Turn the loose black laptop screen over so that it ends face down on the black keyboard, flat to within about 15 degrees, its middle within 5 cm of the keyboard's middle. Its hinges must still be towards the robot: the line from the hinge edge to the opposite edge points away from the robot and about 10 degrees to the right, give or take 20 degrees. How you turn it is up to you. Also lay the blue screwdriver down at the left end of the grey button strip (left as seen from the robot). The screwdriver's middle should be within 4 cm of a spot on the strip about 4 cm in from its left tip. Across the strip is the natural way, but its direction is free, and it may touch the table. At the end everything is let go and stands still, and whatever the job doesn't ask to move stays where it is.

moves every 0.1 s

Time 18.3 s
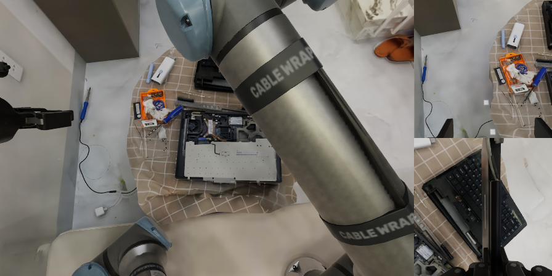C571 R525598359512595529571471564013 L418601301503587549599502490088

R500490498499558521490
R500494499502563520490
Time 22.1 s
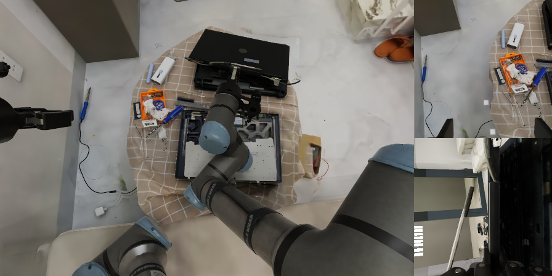C571 R522653364526534591489594468013 L418601301503587549599502490088

hold
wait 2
R500499501499499500526
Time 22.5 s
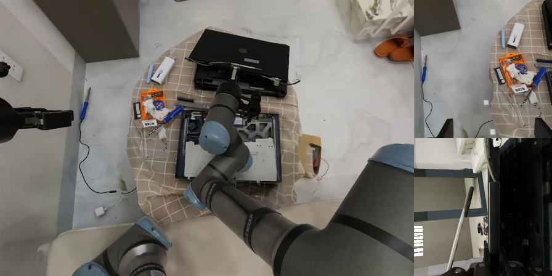C571 R522653364526534591489594468013 L418601301503587549599502490088

R500498502498499500526
R501502503496499501526
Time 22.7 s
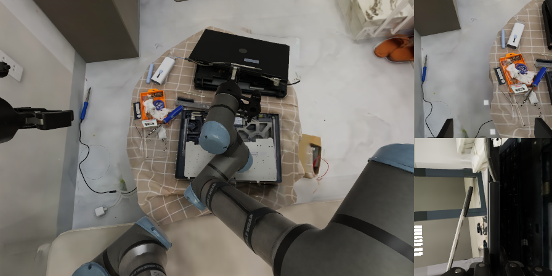C571 R522654364525534590489594467016 L418601301503587549599502490088

R501506503494499503526
R501513503493499505520
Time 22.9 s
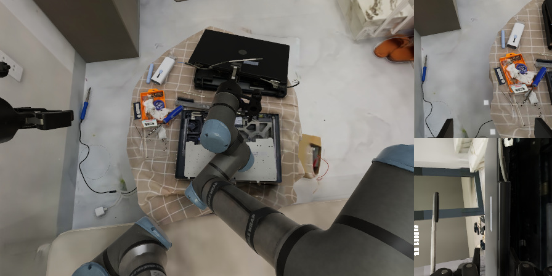C571 R522655364525537590489593465036 L418601301503587549599502490088

R501520502491500506505
R501526501490500507500
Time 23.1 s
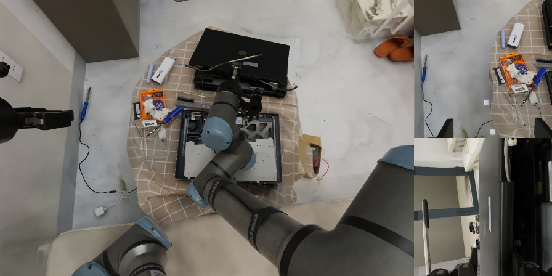C571 R523657365524541588487591462039 L418601301503587549599502490088

R501530500489500507500
R501529499490500507500
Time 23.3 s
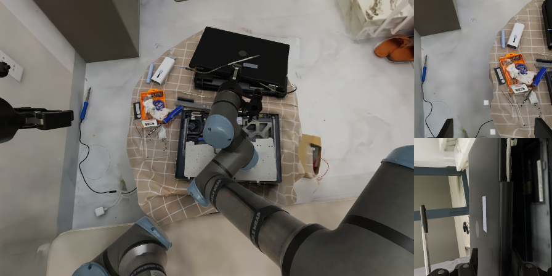C571 R523661365522545586484589458038 L418601301503587549599502490088

R501527499491499506500
R501521499493499505500
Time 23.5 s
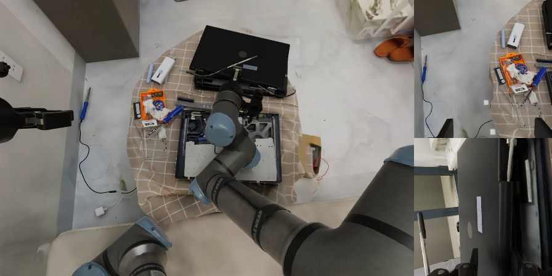C571 R523664365521549585482587454038 L418601301503587549599502490088

R500516499494500504500
R499509496496500502500
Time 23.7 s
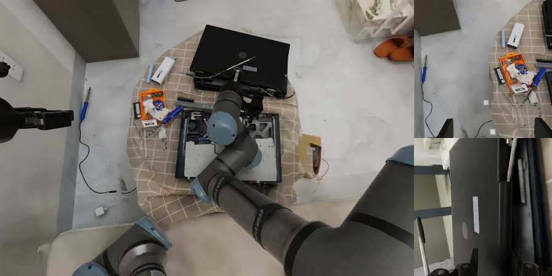C571 R523667365520552583481585452038 L418601301503587549599502490088

R498505492
R496499485 L505502503499501501500
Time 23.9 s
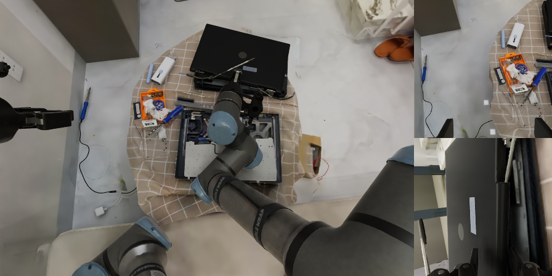C571 R523668364520553583480585451038 L418601301503587549599502490088

R494494478 L511504506498503502500
R493486471 L525514514495507505486
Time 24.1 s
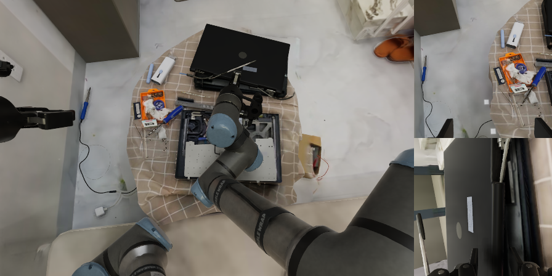C571 R522667361520553582480585450038 L419602302503588548599503489088

R491480467 L538522521493511507486
R501462461498500501500 L551535529490516510471
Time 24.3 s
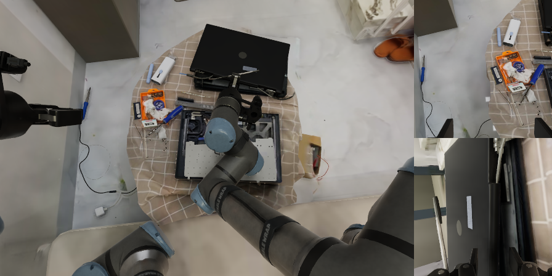C571 R521665358520553582481584450038 L423604304503589545599505485082

R511445457496500500500 L561547534488519512471
R530434456494500500500 L566557537486522514468
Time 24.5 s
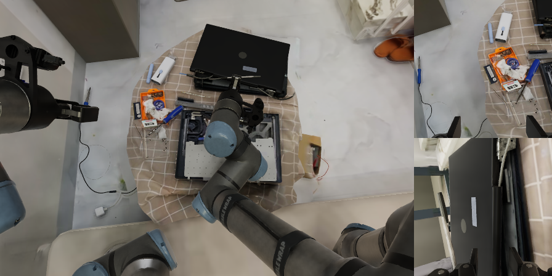C571 R521659353520554582480584449038 L430609308502591541597509477068

R546428457492500499500 L568564537485523515471
R561429460491500499500 L567570536485523515471
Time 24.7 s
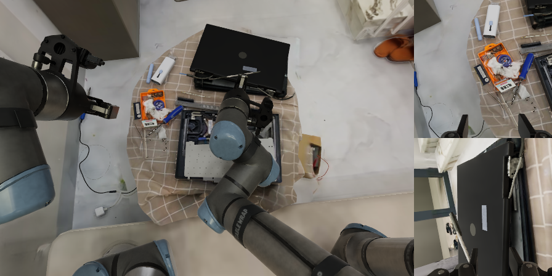C571 R526651348520557580481582446038 L438616312500594535594513467053

R571431462490500499500 L566574535485524516474
R576437466491500499500 L563578533485524516485
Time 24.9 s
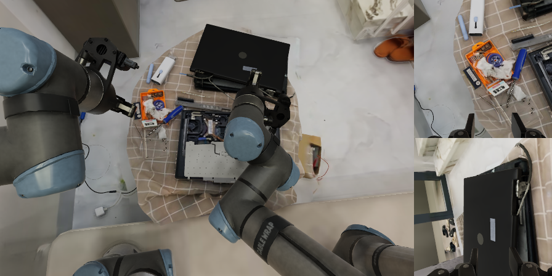C571 R534642343520560578481580443038 L445625316497596529589516457040

R577443468491500499500 L560581531484524516488
R573452472492499499500 L553580528485523515500
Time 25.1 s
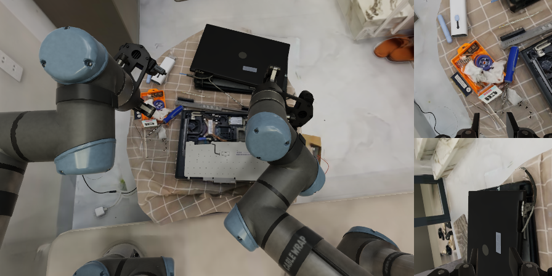C571 R543635339520563575482578440038 L453635320493597523583519447033

R568459475493499499500 L546577525486522514500
R557467480494500500500 L536569519490517511500
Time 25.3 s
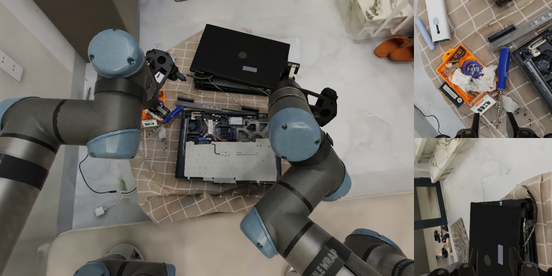C571 R552630336520565573482576437038 L459644323489598518576520439033

R549473484496500500500 L528561515493512508500
R537481488 L520547510496507505500
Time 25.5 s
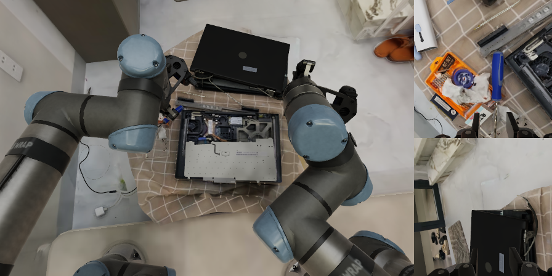C571 R558627334520566572482575436038 L462652325486598516572521434033

R527486491 L513537506497504502500
R517491495 L508524503
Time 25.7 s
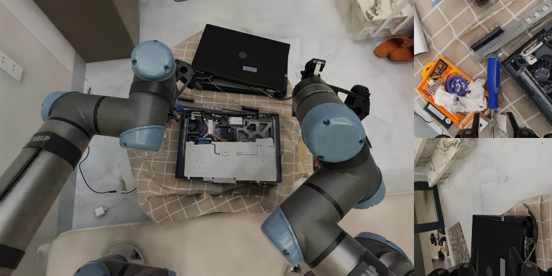C571 R561625333521567571482574435038 L464656326485598515570521432033

R510494497 L505515502
R506497498 L503508501
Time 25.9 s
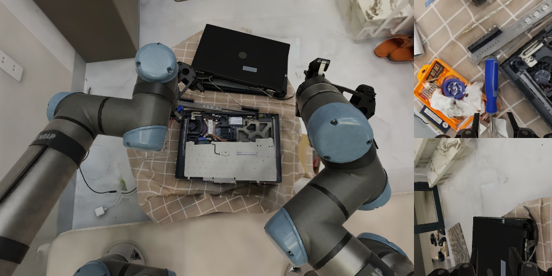C571 R563625332521567571482574435038 L465658326485598515570521432033

R503498499 L502504500
R502498499 L501502500
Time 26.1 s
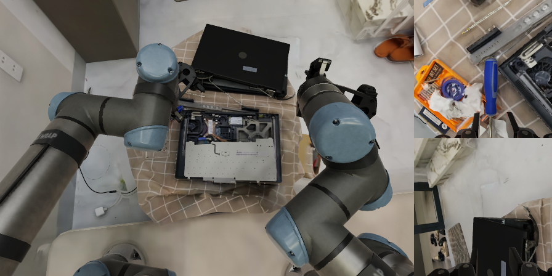C571 R563625332521567571482574435038 L465659327485598514570521432033

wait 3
L499509501
L497516503
L495528504
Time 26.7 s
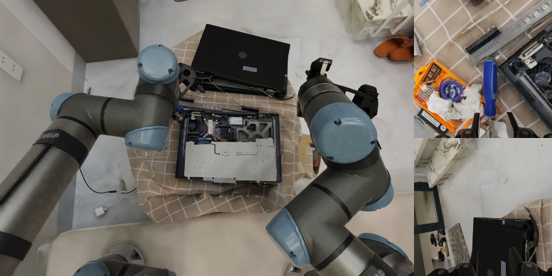C571 R563624332520567571482574435038 L465661327486598514570520431033

L494536505500501501500
L494539504
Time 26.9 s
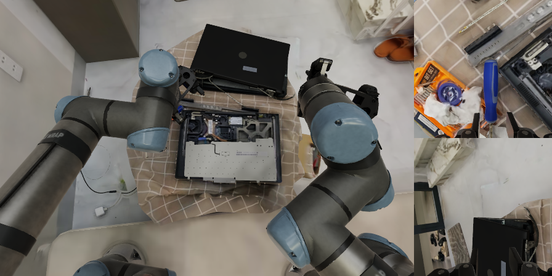C571 R563624332520567571482574435038 L464665327485598514570520431033

L494538504
L495531503
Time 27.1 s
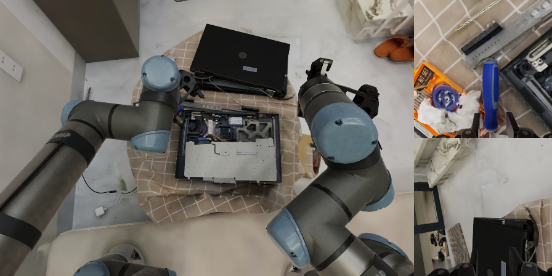C571 R563624332520567571482574435038 L464669328485598514569521431033

L496524503
L497516502500500500467
